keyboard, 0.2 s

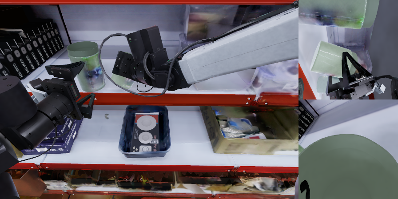R -69 238 459, -43 34 84, 84 49 23, 82. L -173 217 336, 28 0 96, -3 -100 1, 98. Camera 332, 0 64 77, 100 0 0

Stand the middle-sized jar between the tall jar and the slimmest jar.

R> f2 w3 i2 q2 l8 x41
